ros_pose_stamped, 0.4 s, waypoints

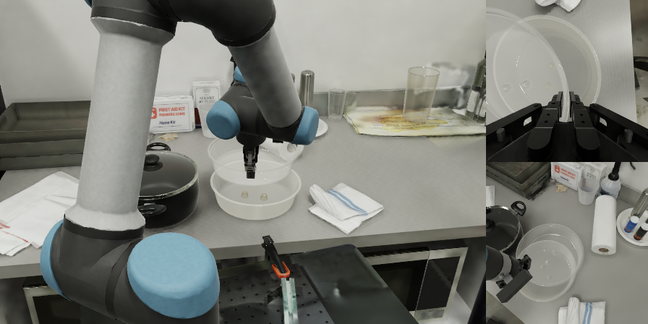R 573 -140 138, 22 -2 -98, -97 12 -22, 10. Camera -483 -68 734, 88 -4 -47, -5 -100 0
pose: {position: {x: 0.5734, y: -0.1403, z: 0.1380}, orientation: {x: -0.660, y: 0.743, z: -0.080, w: 0.077}}
gripper: {position: 0.0100}

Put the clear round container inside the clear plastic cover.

pose: {position: {x: 0.5216, y: -0.1464, z: 0.1357}, orientation: {x: -0.665, y: 0.739, z: -0.079, w: 0.077}}
gripper: {position: 0.0002}
